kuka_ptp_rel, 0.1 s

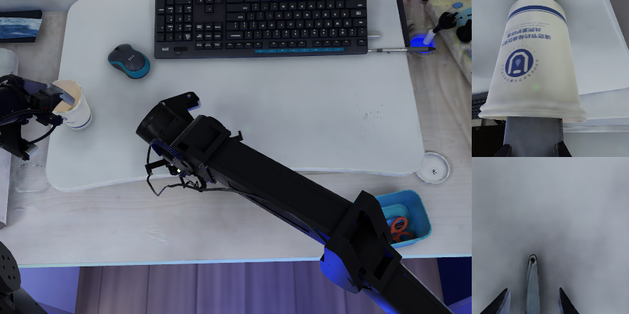R joints 53 146 141 -60 19 33, 392 137 19, 45 12 -89, 28 -96 1, 34. L joints 23 106 91 -39 37 -138, 478 379 113, 61 -40 -69, 52 85 -3, 29. Camera 2 1 864, 41 7 -91, -1 -100 -8

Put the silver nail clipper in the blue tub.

R: PTP_REL {A1 -0.07, A2 0.04, A3 -0.18, A4 0.36, A5 0.04, A6 -0.01}
R: GRIP(29.3)
L: PTP_REL {A1 -0.05, A2 -0.14, A3 -0.35, A4 0.62, A5 -0.04, A6 -0.12}
L: GRIP(54.9)
